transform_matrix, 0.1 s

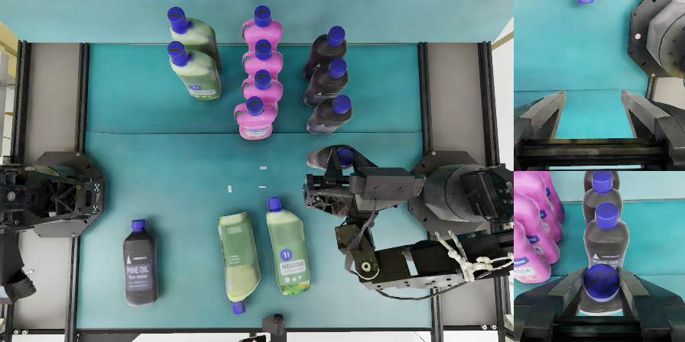R 70 -153 208, 86 -1 -52, -1 -100 1, 27. L -4 294 242, 0 0 -100, 2 100 0, 55. Camera -2 3 701, 8 -1 -100, 0 -100 1
right matrix: 0.518 -0.005 0.855 0.070 0.002 -1.000 -0.008 -0.153 0.855 0.006 -0.518 0.208; gripper: 0.027
left matrix: -1.000 0.020 -0.004 -0.004 0.020 1.000 -0.001 0.294 0.004 -0.001 -1.000 0.242; gripper: 0.055

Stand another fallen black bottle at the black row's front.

right matrix: 0.590 -0.024 0.807 0.092 -0.015 -1.000 -0.019 -0.156 0.807 -0.001 -0.590 0.197; gripper: 0.000
left matrix: -1.000 0.021 -0.003 -0.004 0.021 1.000 -0.001 0.294 0.003 -0.001 -1.000 0.242
